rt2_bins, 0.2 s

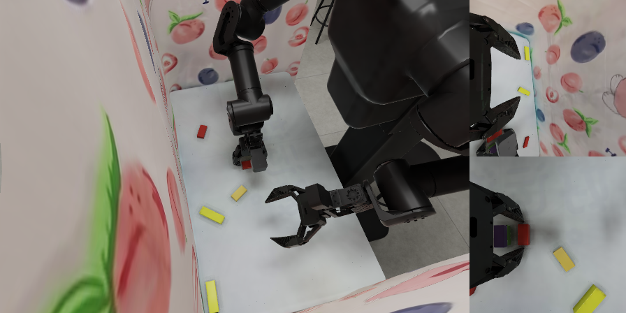R 224 -80 12, 0 1 -100, 100 -4 0, 72. L 278 215 242, 82 -15 -56, -16 -99 3, 95. Camera 400 387 972, -12 -47 -88, -97 24 0

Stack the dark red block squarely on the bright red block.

0 128 128 128 128 128 129 57 128 128 128 128 128 128 0
